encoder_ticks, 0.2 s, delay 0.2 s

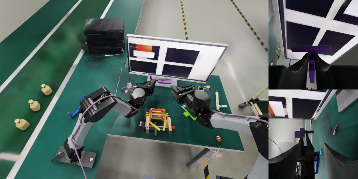R joints 42 110 60 41 13 82, 417 -51 180, 86 47 -17, -6 -24 -97, 46. L joints -43 126 64 63 -33 -104, 466 71 173, 99 -17 2, 2 25 97, 12. Camera -141 80 869, 60 11 -79, 18 -98 0
2524,3305,2725,2517,2193,2979,46,1558,3481,2779,2765,1667,863,12

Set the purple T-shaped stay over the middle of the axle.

2524,3305,2725,2517,2193,2979,45,1552,3504,2760,2782,1662,857,0
